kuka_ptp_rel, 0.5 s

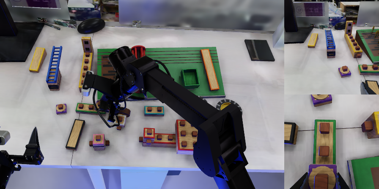R joints 39 144 130 -50 -25 -44, 399 127 41, 1 57 -82, 100 -1 1, 31. L joints 1 2 0 -2 0 0, 246 308 131, 99 3 -13, 3 -100 1, 88. Camera -10 8 700, 57 0 -82, 7 -100 5

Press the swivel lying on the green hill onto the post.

R: PTP_REL {A1 -0.03, A2 0.14, A3 -1.00, A4 0.97, A5 -0.01, A6 -0.03}
R: GRIP(0.0)
